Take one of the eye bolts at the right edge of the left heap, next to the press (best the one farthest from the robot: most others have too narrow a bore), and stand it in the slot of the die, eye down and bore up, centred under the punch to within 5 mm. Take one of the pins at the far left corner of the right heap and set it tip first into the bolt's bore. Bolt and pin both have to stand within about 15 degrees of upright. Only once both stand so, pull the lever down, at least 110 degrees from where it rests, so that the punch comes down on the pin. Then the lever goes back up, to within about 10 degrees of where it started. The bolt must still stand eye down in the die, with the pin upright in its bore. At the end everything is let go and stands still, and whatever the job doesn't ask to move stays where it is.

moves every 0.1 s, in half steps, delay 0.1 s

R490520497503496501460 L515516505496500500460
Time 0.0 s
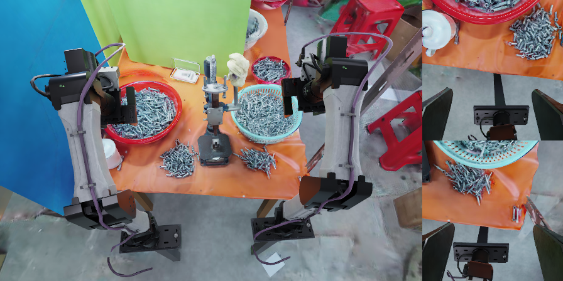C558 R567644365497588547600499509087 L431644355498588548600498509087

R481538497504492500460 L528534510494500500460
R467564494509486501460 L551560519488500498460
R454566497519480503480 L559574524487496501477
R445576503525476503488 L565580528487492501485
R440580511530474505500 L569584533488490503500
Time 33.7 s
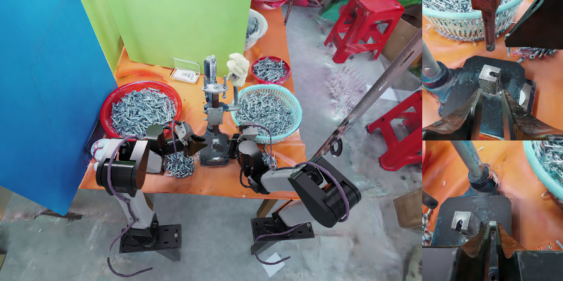C558 R516700374474526593595526520006 L494697371593509536536499407021

R482438531531514529495 L500496504
R490430528528512527495 L499496503
R494424528526510526495
R494434524522508523495
R494442522519506520495
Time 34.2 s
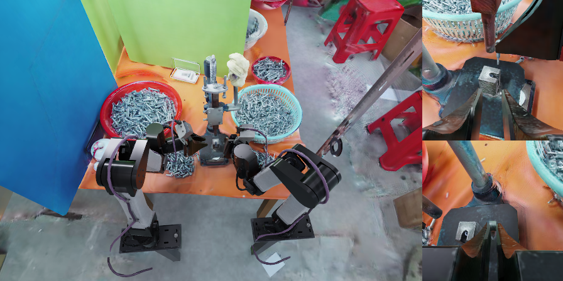C558 R514700376477519595594528517006 L494697372593509534535499406021

R493444520519506520495
R495450519516506517495
R493456516514504514495
R494466513511502511495
R497478508507500506495
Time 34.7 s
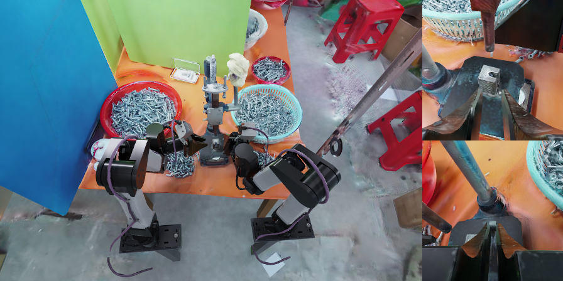C558 R514695378479512597593534516006 L494697371593509534535499406021

R499490503
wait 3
R492502497
R488502492500496500495
R480504489500494500495
R475508482500490500495
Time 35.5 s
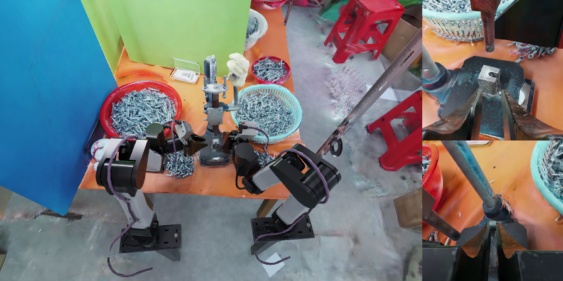C558 R512693378478509597592535518006 L494697371593509534535499406021

R470510480499490498495
R470512478499488498495
R471512477499488498495
R477512479499490498495
R483514483499492498495
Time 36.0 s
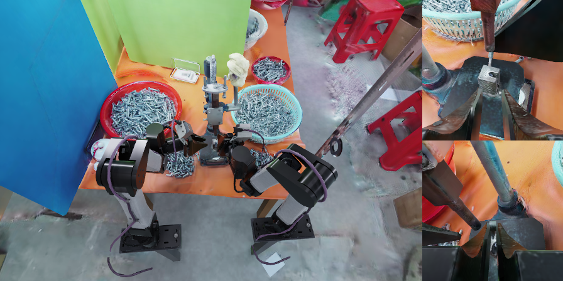C558 R507693375472507596590536524006 L494697371593509534535499406021

R490516487497496497495
R496516491
R500514494
R503514497497498497495
R508516499497500497495
R508516499
R508518499
R508518499
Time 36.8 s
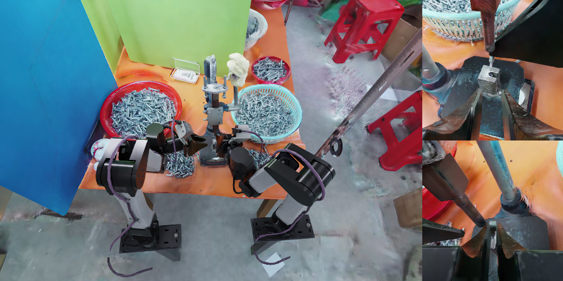C558 R506693375471507596590536524006 L494697371593509534535499406021

R507516497
R502516495
R502516495
R502516495
R502516495
R502514495
R502512495
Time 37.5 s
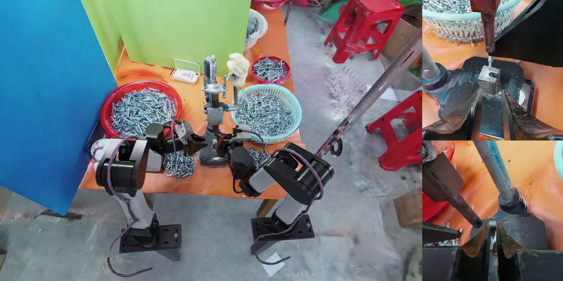C558 R506694375472508596590536524006 L494697371593509534535499406021

R502512495
R502510495
R503506497
hold
hold
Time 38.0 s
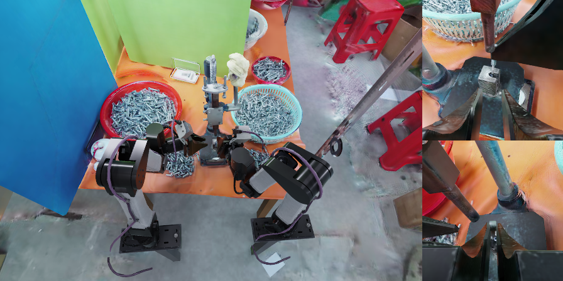C558 R507695375471509595590535524006 L494697371593509534535499406021

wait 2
R500498500503502501495
R499500503
R497504503
R497506503504502500495
R498502505
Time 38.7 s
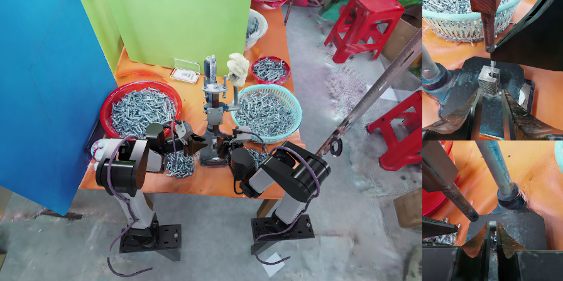C558 R507696375471509595590535525006 L494697371593509534535499406021

R498498505507502501495
R499492503507502501495
R499494503
R501494502
R500496500
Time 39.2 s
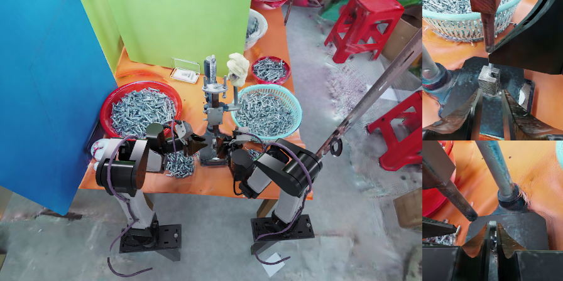C558 R506697375471506595590536525006 L494697371593509534535499406021

hold
hold
R503504501
R503504501
hold
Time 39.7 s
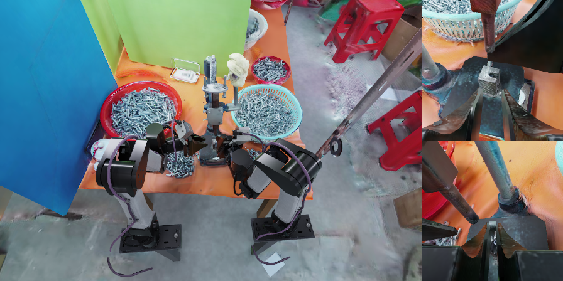C558 R506696376471505596590536525006 L494697371593509534535499406021

hold
hold
R500504500497500497495
R499508498
R499510498494500496495
R499514498494500496495
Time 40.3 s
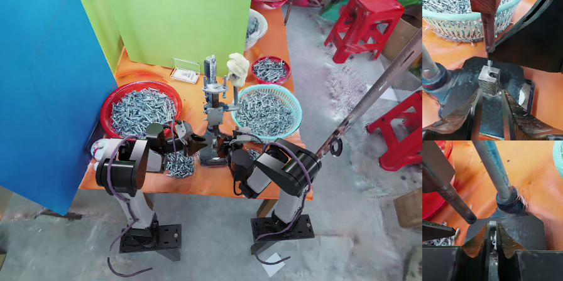C558 R507696376472505596590535525006 L494697371593509534535499406021

R501516497493498494495
R499514498494498496495
R499514498494498496495
R499512498494498496495
R499512498495498493495
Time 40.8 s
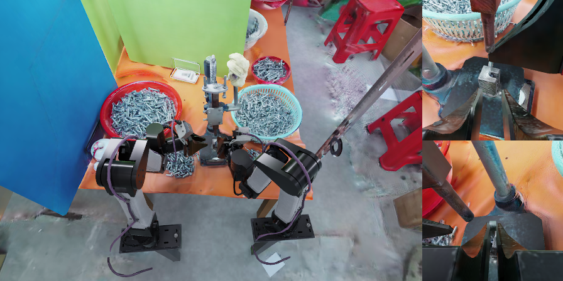C558 R507697376472507596591534524006 L494697371593509534535499406021

R499512498496498491495
R502512499497498488495
R502512499498498486495
R502512499498498486495
R504512499497500488495
R504512500496500491495
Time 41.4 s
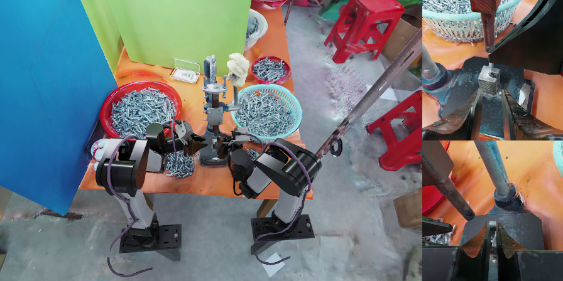C558 R507697376471507596591532525006 L494697371593509534535499406021

R504512500496500491495
R504512500497500493495
R502512499497500493495
R502510499495500493495
R502510499496500495495
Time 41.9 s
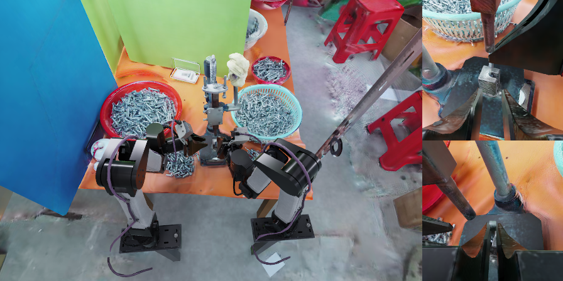C558 R507697376471507596592530526006 L494697371593509534535499406021

R504512499496500495495
R501510497
R501510497
R501510497
R502506499
R501506497
R501506497
R501506497
R502506499
R502506499
R502506499
R502506499
R502506499
R501506497
R501506497
R501506497
R502506499
R499504498497500503495
R499504498496500506495
R499504496495500509495
R497504497494502511495
R497504497494500513495
R497502497494500513495
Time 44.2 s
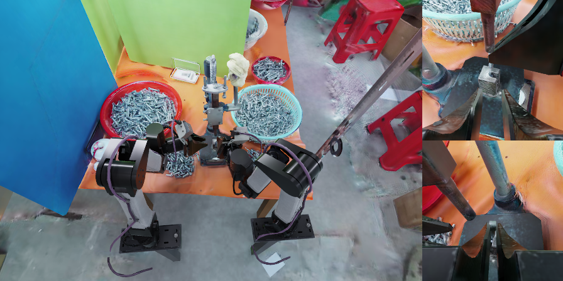C558 R507697376472508596592531525006 L494697371593509534535499406021

R497504497494500513495
R494502496494500513495
R497502497496500510495
R497502497497500508495
R497502499
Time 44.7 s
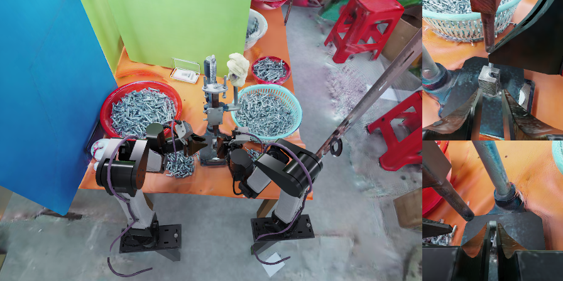C558 R507698376472508596591534523006 L494697371593509534535499406021

R497502499499498503495
R499502498499498498495
R499502498500498496495
R499502498501498493495
R499502498501498493495
R499504498501498493495
R502502499501498493495
R502502499501498493495
R502502499501498493495
R499502498501498493495
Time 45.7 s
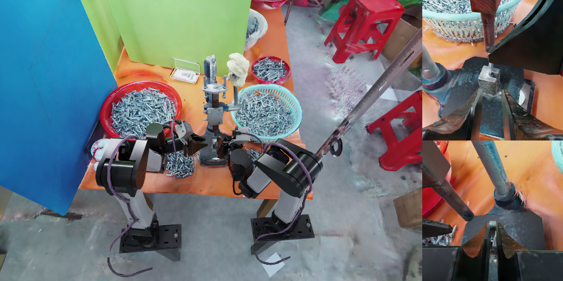C558 R507698376473508596591534523006 L494697371593509534535499406021

R499502498501498493495
R499502498502498495495
hold
hold
R500500500
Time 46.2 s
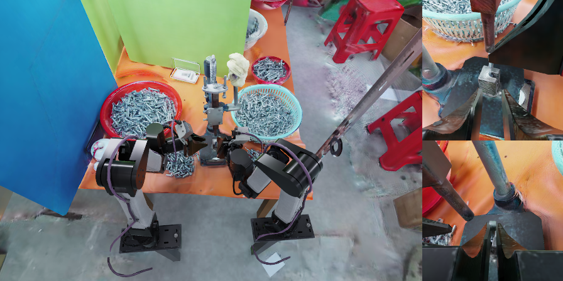C558 R507698376472508596591533524006 L494697371593509534535499406021

R500496500502498499495
R498492501503498503495
R498488501504498505495
R496484500505498507495
R494482500507498508495
R494482500506498509495
R496484500505498507495
R496484500505498507495
R496484500505498507495
R496484500505498507495
R496484500505498507495
R496486500505498507495
R496486500505498507495
R496486501504500505495
R494486502504500505495
R497486503504500505495
R498486505504500505495
R498486505504500505495
R496486501504500505495
R494488502504500505495
R497488503
R500488504
R500488504
R497488503
R496488501
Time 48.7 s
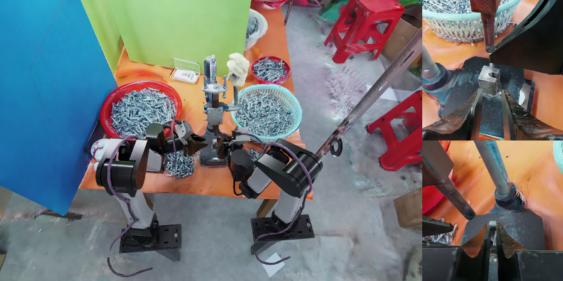C558 R507697375472507596591534525006 L494697371593509534535499406021

R496492501
R499494503
R499494503
R499496503
R498496501
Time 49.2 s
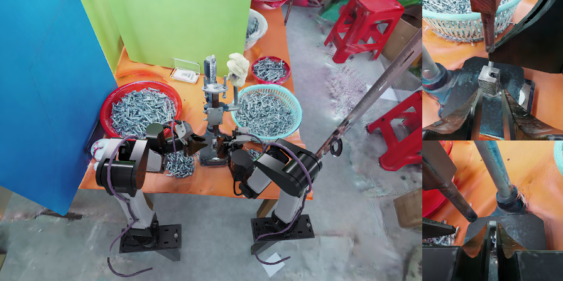C558 R507696375471506596591534525006 L494697371593509534535499406021

R499500503
R498500501497500503495
R498506501496500501495
R498510501495500498495
R500512500494500496495
R500516500493500494495
R500516500493500494495
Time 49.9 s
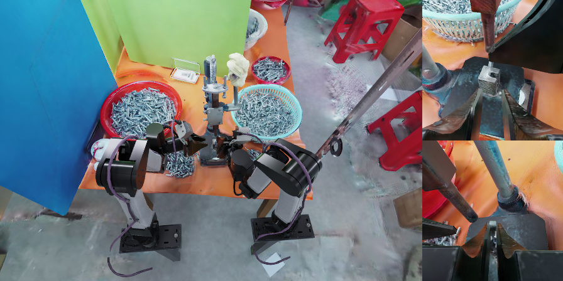C558 R506696375471506596590536525006 L494697371593509534535499406021

R500516500493500494495
R500514500495500493495
R500514500496500491495
R503514501497500488495
R504514500497500488495
R505512502498500486495
R503512501498500486495
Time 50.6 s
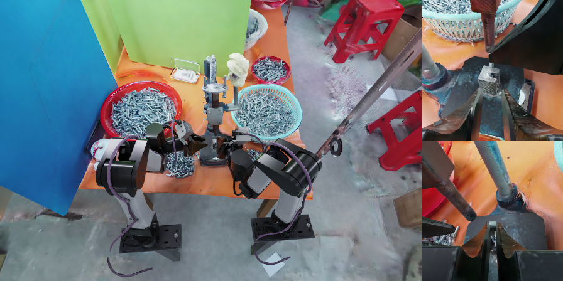C558 R507697375472507596590535524006 L494697371593509534535499406021

R503512501499500487495
R503510501498500490495
R503508501498502490495
R503508501499500492495
R504508500497502493495
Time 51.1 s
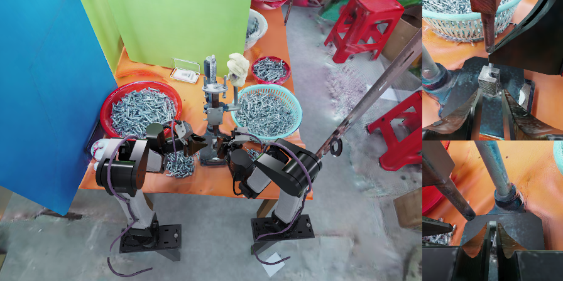C558 R507697376472507596592532525006 L494697371593509534535499406021

R506508500
R503508497
R505508496
R506508498
R506508500
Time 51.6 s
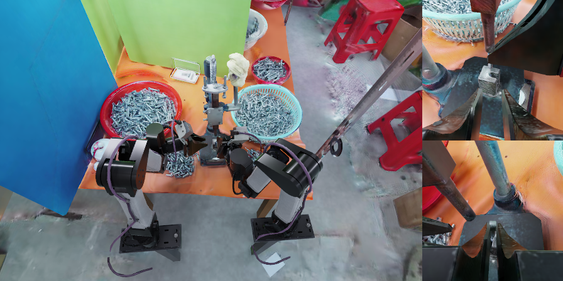C558 R506698376471508595592530525006 L494697371593509534535499406021

R506504500
R504502499
R501504497500502496495
R499504498501502491495
R500504500500502485495
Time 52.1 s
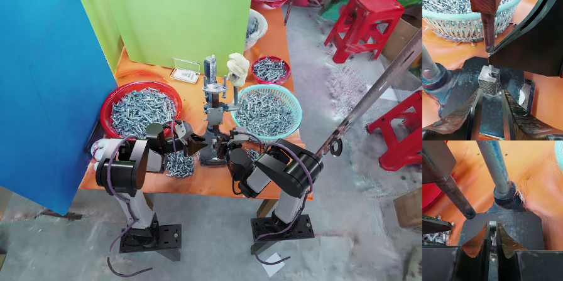C558 R506698375471509595592529525006 L494697371593509534535499406021

R497506499501502480495
R496508500501502476495
R493508499502502473495
R493510499502502473495
R493512499501502471495
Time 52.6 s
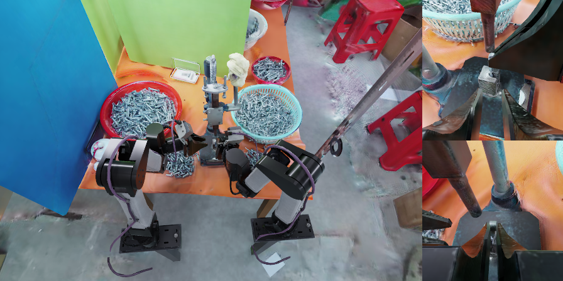C558 R505698375473511596595518525006 L494697371593509534535499406021

R494512500501502476495
R496510501503502480495
R496510501502500484495
R496512501501500487495
R497512503500502489495
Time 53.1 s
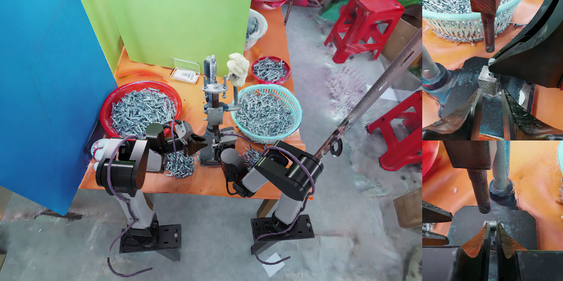C558 R504699375474513596597505525006 L494697371593509534535499406021

R499510503499502492495
R499510503500502494495
R499510503
R499510503
R501510502
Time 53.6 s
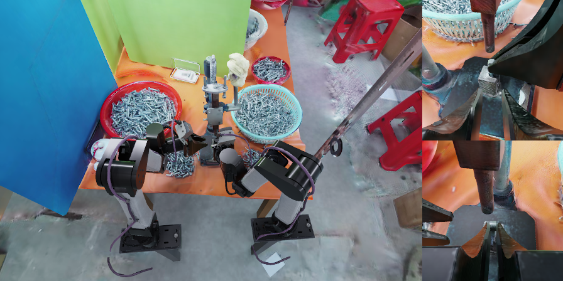C558 R504699375475514596597502525006 L494697371593509534535499406021

R500510500
R501510497
R501510497
R501510497
R501510497
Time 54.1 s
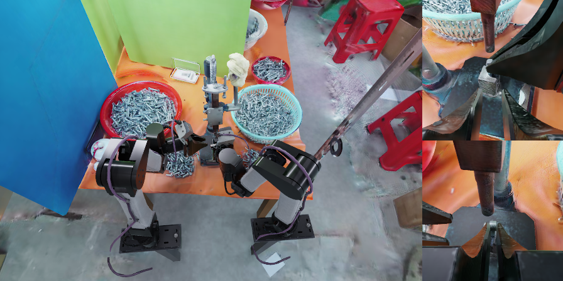C558 R504699375476513596597501524006 L494697371593509534535499406021

R501506497
R499504498
R499498498
R497492499
R497492499
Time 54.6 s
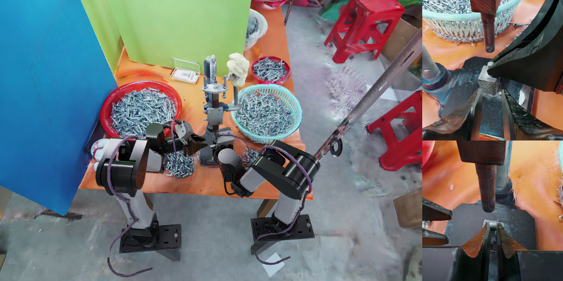C558 R504700375476514596597500525006 L494697371593509534535499406021

R497494499
R497496499
R497498499
R497500499
R497502499
R499500498
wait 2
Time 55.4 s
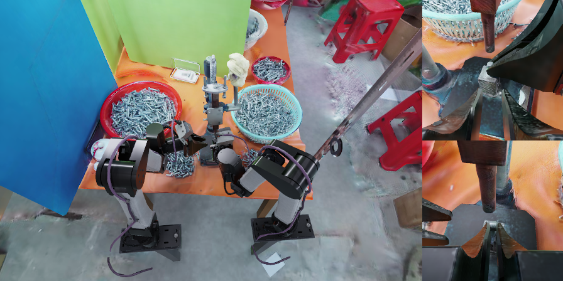C558 R504700375476514596597500524006 L494697371593509534535499406021

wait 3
R499500498499498503540 L491496499498502501500
R499500498499498503540 L481492497499504503500
R509504484497502499540 L470486495498508505500
R516504474497506497535 L466482490496512506500
R523500456492504490529 L471484488494516507500
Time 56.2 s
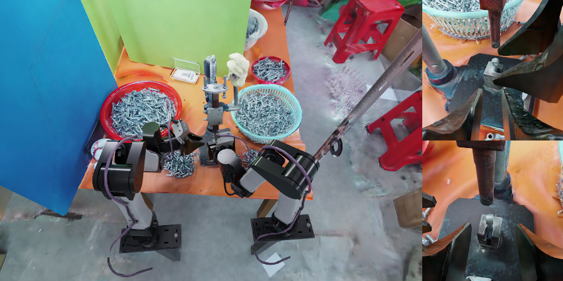C558 R505703374477518596597497524057 L490695372593510536536500407021

R527486448489504489513 L474488484491518506500
R529456448490502496500 L488498481491516504500
R528444452488502498500 L496504480490514502500
R527440461485500495500 L505506481491510499500
R522440470484500491500 L506500487493508499500
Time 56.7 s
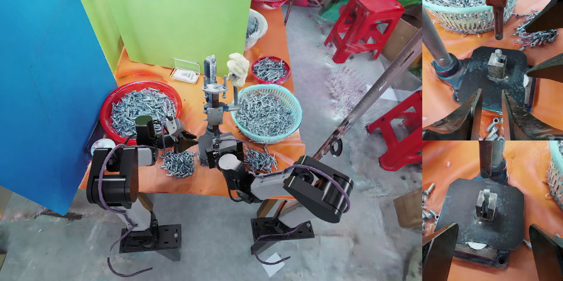C558 R509697364477525594596493525078 L485693371594515532532501405021

R517424483482500492500 L505494491497508497500
R511404489483498496500 L506492493497508497500
R524390484482498499500 L505492496499506498500
R533386474482496499500 L504492499
R541376473483498500500 L501496497
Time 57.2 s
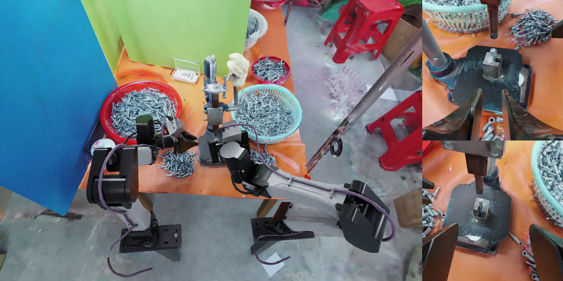C558 R512680361478532592596492526078 L486693370594515529530499405021

R541366473486498502500
R530350484487498501500
R523340493488498503500
R519340499490498502500
R517350500487498501500
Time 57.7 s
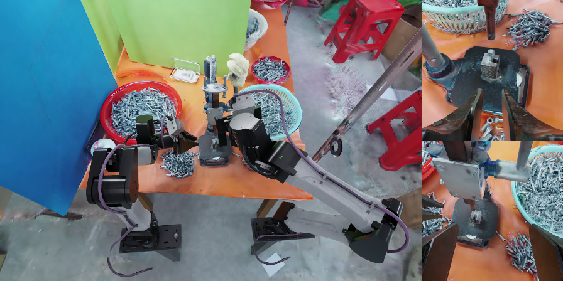C558 R517648360479536591597494525078 L486693370595515528529498404021

R519362494487496501500
R520364492490494502500
R514374507493492505500
R505382524497490508500
R499414561498494505500
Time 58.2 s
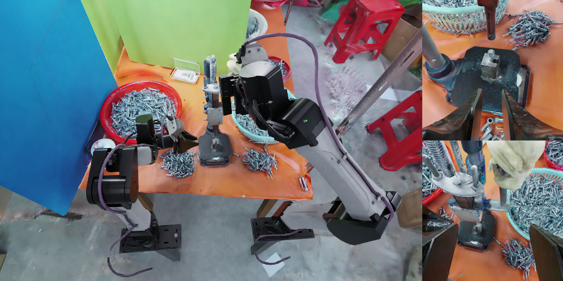C558 R519618364479539590597497524078 L486693370595515528529499404021

R495438584498496505500
R494472582497496503500
R493488568497494503500
R491496542497492503500
R492490533500492506500
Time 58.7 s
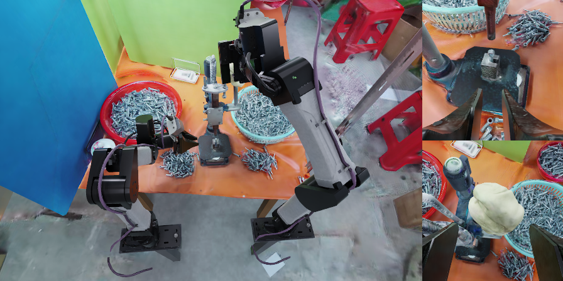C558 R519613382483544588598497520078 L486693370595515528529499404021

R493490525503494507500
R494494522503494507500
R494492517503496507500
R494494517504496505500
R493492514504496505500
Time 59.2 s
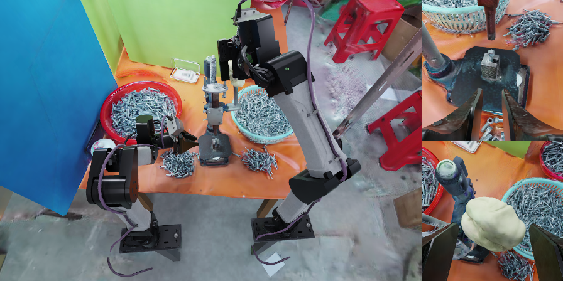C558 R519617387483548586598497521078 L486693370595515528529499404021

R495486509507496506500
R494484507507496506500
R494484507507496506500
R494484507507496506500
R496484506507496506500
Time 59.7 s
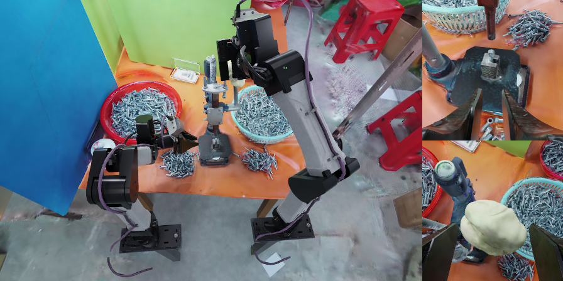C558 R519618387483549586598497521078 L486693370595515528529499404021

R496484506507496506500
R495482504507496506500
R496482501506498504500
R498482501506500504500
R500484500
